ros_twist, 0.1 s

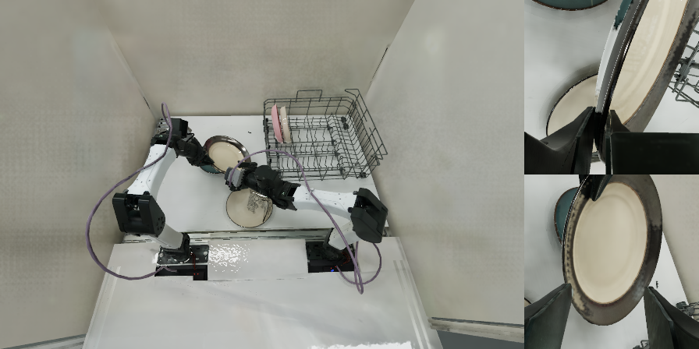R 268 75 236, 59 78 -21, 67 -33 66, 55. L 338 195 194, 41 -35 -84, 40 -76 51, 9. Camera -182 2 952, 51 -3 -86, -3 -100 2

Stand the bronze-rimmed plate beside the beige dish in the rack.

right_twist: {linear: {x: -0.001, y: 0.027, z: -0.002}, angular: {x: -0.01, y: -0.12, z: -0.03}}
right_gripper: {position: 0.055}
left_twist: {linear: {x: 0.000, y: 0.000, z: 0.000}, angular: {x: 0.00, y: 0.00, z: 0.00}}
left_gripper: {position: 0.000}
